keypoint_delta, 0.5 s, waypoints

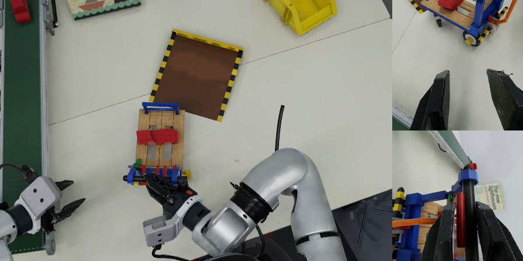R -87 786 181, -76 23 61, 2 -93 37, 18. L -230 808 163, 60 60 53, 62 6 -78, 35. Camera 947, 0 94 34, 100 0 0

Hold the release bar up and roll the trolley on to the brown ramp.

R481499537538494542543507536 L500500500497500503503500496
